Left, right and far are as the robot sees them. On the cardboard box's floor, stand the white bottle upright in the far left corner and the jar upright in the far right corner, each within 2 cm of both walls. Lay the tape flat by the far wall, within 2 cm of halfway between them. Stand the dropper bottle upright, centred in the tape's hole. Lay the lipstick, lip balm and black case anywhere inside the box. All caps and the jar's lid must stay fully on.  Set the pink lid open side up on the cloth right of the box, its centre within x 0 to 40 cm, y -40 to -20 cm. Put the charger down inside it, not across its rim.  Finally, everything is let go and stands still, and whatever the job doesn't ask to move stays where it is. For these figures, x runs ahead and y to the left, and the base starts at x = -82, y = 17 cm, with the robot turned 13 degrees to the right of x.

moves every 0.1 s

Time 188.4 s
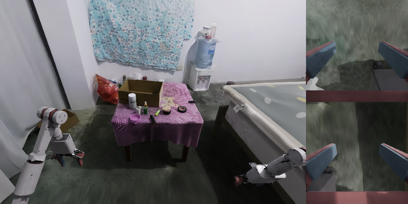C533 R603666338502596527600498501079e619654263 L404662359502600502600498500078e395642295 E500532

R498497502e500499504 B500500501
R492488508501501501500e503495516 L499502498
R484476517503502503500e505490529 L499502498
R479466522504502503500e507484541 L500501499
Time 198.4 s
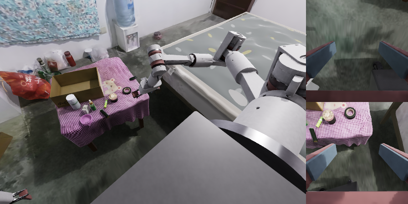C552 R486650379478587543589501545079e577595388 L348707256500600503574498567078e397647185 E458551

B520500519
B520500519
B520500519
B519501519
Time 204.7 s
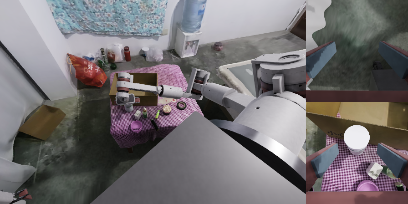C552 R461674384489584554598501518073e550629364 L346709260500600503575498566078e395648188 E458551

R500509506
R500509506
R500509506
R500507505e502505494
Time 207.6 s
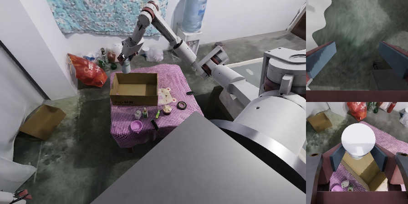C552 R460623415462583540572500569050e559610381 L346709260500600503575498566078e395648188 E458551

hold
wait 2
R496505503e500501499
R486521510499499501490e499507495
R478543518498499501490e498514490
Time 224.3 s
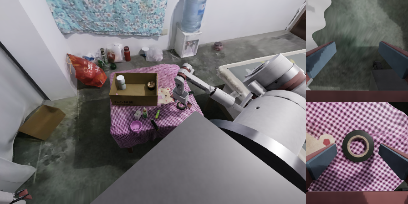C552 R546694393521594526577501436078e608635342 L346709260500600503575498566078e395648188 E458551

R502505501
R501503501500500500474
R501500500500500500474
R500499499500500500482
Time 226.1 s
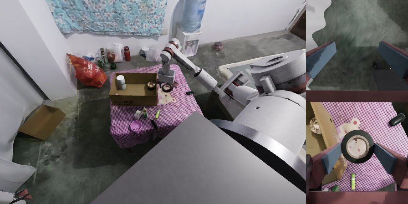C552 R518667409510594533596500473062e586629363 L346709260500600503575498566078e395648188 E458551

R463469519501486501490
R464470518500486501490
R465471518500486501490
R472477515500490500490
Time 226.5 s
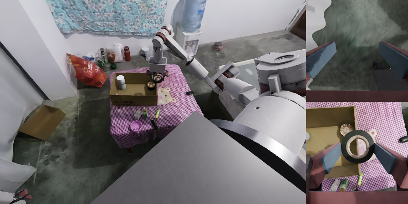C552 R504655416502594534600500493062e575623370 L346709260500600503575498566078e395648188 E458551

R479483511500493500490
R489491505500496500490
R498497501
hold
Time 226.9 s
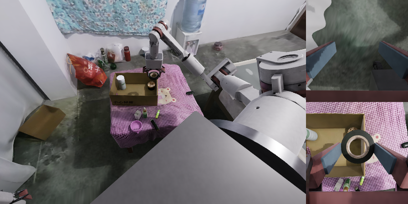C552 R500652418500594534600500498062e571621373 L346709260500600503575498566078e395648188 E458551

hold
R495503502e498501499
R483514508499500501490e490503498
R469529515499501502490e481505496
R460541519499501502490e474506494
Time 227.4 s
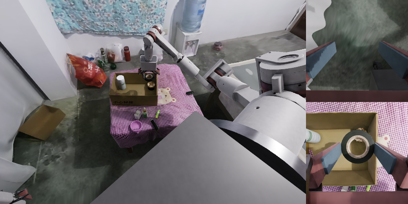C552 R490661423499594533600502498062e565622372 L346709260500600503575498566078e395648188 E458551

R457549519e469506493
R459554518e466505492
R464554515e467504491
R471549511501499498490e470503491
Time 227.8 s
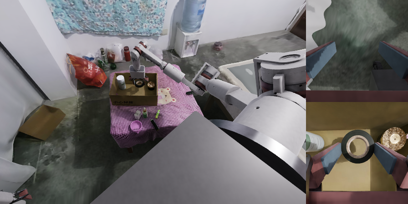C552 R473684431498594533600502498062e553625368 L346709260500600503575498566078e395648188 E458551

R479538507502499497490e476502492
R488522503e485500495
R496507500e495500498
hold
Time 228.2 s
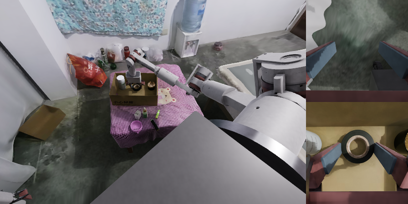C552 R469692432500594534600500498062e547625366 L346709260500600503575498566078e395648188 E458551

hold
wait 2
R500501503
R500503505
R500504503
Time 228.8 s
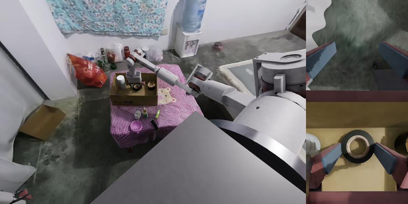C552 R469693434500594534600500498062e547625366 L346709260500600503575498566078e395648188 E458551

R500505502
R501504501
R501503500
R500501500500500500514
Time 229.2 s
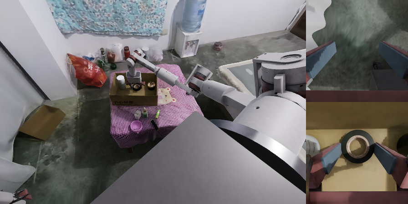C552 R469694434500594535600501498063e546625366 L346709260500600503575498566078e395648188 E458551

R500500500500500500514
R500499500500500500510
hold
hold
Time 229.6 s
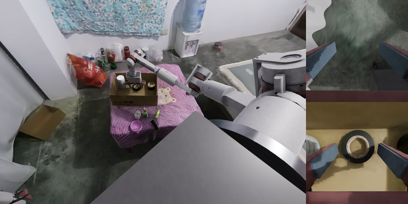C552 R469694434500594535600501498075e546625366 L346709260500600503575498566078e395648188 E458551

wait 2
R499495498
R499490496
R501482491500497500500
R503476486499494500500
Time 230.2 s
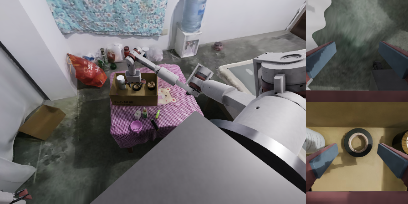C552 R469689431499594534600500502075e548625367 L346709260500600503575498566078e395648188 E458551

R506469481499490500479e514503499
R509465476498487499479e517503500
R509465473498486499486
R508463474499486500500
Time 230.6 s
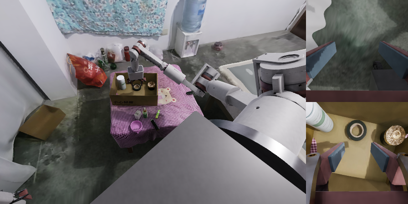C552 R472674420494595531598499522053e555626368 L346709260500600503575498566078e395648188 E458551

R509464474498486500500
R510464474498485499500
R509465475498486499500
R508466476498487499500
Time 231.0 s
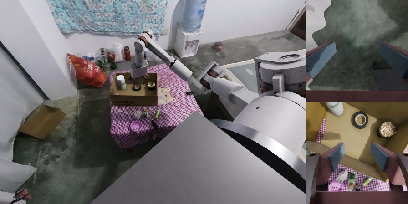C552 R477660407490596525590498543053e560623370 L346709260500600503575498566078e395648188 E458551

R506473482499490500500
R505479487500492500500
R503489493500496500500
R500497499e498502498
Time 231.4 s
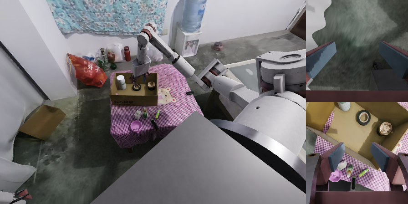C552 R479652403487596524586499552053e561622372 L346709260500600503575498566078e395648188 E458551

Re497502497
hold
hold
hold
R505511483500494499500e511506495
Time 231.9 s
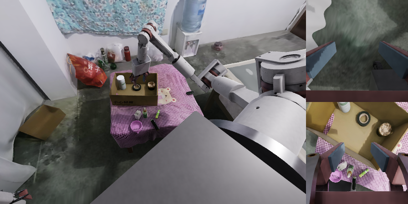C552 R478653402486596523585499553053e562623371 L346709260500600503575498566078e395648188 E458551

R518536442498481498500e537521481
R532551407495472498500e555528470
R531540419495478498500e547520475
R516517465498492498500e521507489
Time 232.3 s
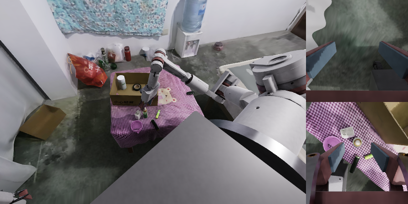C552 R489669371484598513565501576053e578631362 L346709260500600503575498566078e395648188 E458551

R504503494
hold
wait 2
R500505501
R499510502
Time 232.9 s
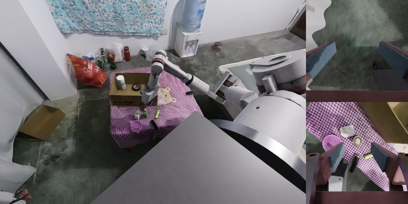C552 R488670371483598514564500577053e579632361 L346709260500600503575498566078e395648188 E458551

R499510502
R499510501
R499511501500499501500
R499511501
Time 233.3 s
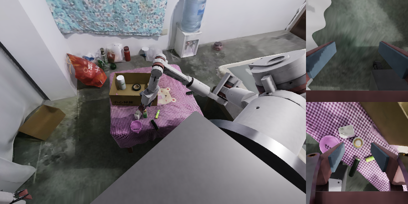C552 R487675372482597514564501577053e581633360 L346709260500600503575498566078e395648188 E458551

R500511501
R499511501
R499511501
R499511502
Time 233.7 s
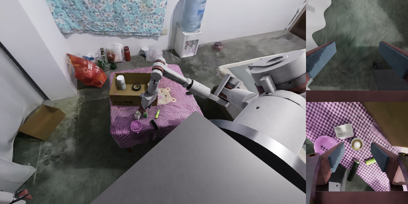C552 R487680373482597514564501577053e582633359 L346709260500600503575498566078e395648188 E458551

R499511501
R499511501
R499511501
R499511501
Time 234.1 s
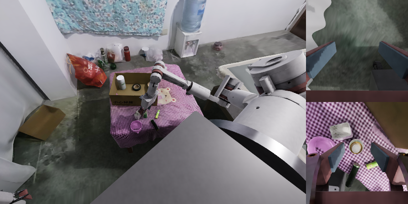C552 R487685374482597514564501577053e583634358 L346709260500600503575498566078e395648188 E458551

R499508501
R499505500
R499502500500500500467
R500500500500500500467
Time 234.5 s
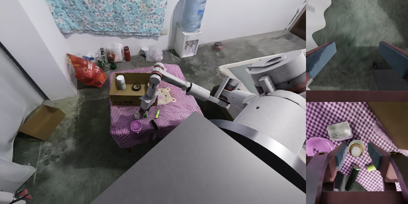C552 R486687374482597514564501577036e583635357 L346709260500600503575498566078e395648188 E458551

R500500500500500500478
R500500500500500500490
R500499500500500500490
R500500500500500500490
R500493500
R500485500
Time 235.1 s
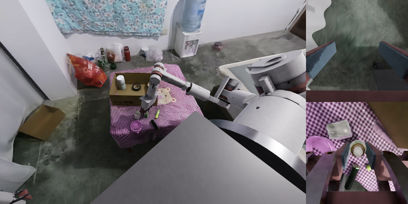C552 R487686373483598514564500577030e583634357 L346709260500600503575498566078e395648188 E458551

R501475499
R503466498
R500458505501502501490
R496454513502504501490
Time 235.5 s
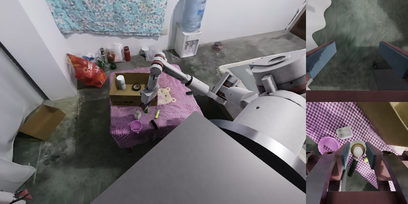C552 R488671374484598514566500575030e578631362 L346709260500600503575498566078e395648188 E458551

R490459526505509502490
R484466536507514504490
R483468538507515504490
R484468538507515503490
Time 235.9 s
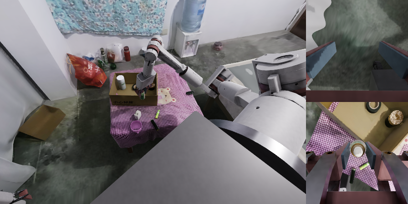C552 R482656389483595527580497560030e568627368 L346709260500600503575498566078e395648188 E458551

R484469537507514503490
R485470536507513504490
R488476528505510503490
R491482521504508502490
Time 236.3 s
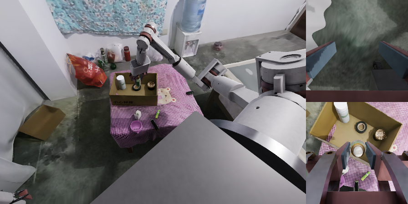C552 R476645403485591538590496544030e560622372 L346709260500600503575498566078e395648188 E458551

R495491510502504501490
R499498502e495501498
R500500500
hold
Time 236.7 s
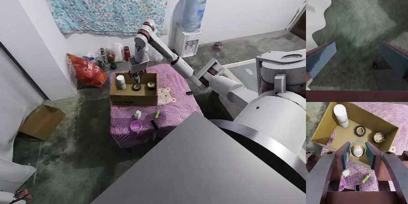C552 R475643405485591540591496542030e557621372 L346709260500600503575498566078e395648188 E458551

hold
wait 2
R496507507501504501490e498501498
R487528524502513503490e495507493
R483553541505521504490e492514486
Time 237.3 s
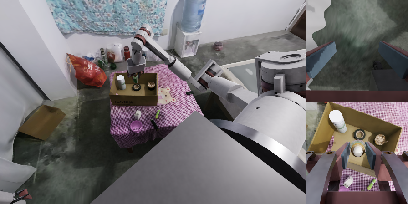C552 R472651413488589545596499528030e556623370 L346709260500600503575498566078e395648188 E458551

R487570550509524504490e491518481
R494574547511522502490e491518480
R501564536510516500490e492515482
R503540519506508500490e496510488
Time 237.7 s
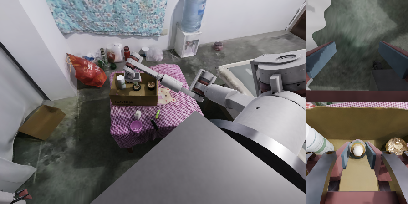C552 R469679432500581559600500500030e553630363 L346709260500600503575498566078e395648188 E458551

R502516505e500504495
R501503501
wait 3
R499500499
R499501499
